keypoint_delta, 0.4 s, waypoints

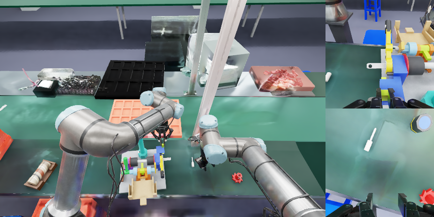R 236 860 391, 17 97 -18, 92 -9 39, 46. L -2 875 534, 6 73 -68, -100 0 -9, 14. Camera 974, 0 73 68, 100 0 0

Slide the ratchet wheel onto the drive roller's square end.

R532503502506499496497500494 L500500499514500502486500499
